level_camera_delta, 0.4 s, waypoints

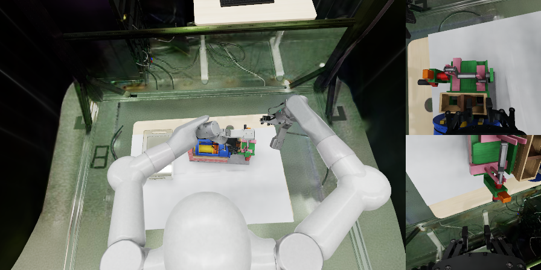R 276 1009 548, -23 93 28, -96 -26 8, 25. L 140 1050 452, 57 82 10, -3 14 -99, 22. Camera 1229, -2 90 43, 100 2 0

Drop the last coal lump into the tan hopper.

R500500500500500500501 L456464494499500501499
